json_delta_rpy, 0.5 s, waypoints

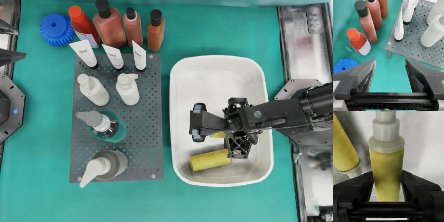R -66 -227 56, 0 -16 -99, 100 -6 1, 38. L 80 261 278, 26 -68 -68, -93 -36 0, 46. Camera -127 -8 691, 18 -5 -98, 0 -100 5

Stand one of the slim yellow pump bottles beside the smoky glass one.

{"right": {"position": {"x": 80.8, "y": 94.8, "z": 97.8}, "rotation": {"roll": 34.9, "pitch": -3.6, "yaw": -6.3}, "grip": 0.00}, "left": {"position": {"x": 0.2, "y": 0.1, "z": 0.2}, "rotation": {"roll": 0.0, "pitch": -0.1, "yaw": 0.0}}}
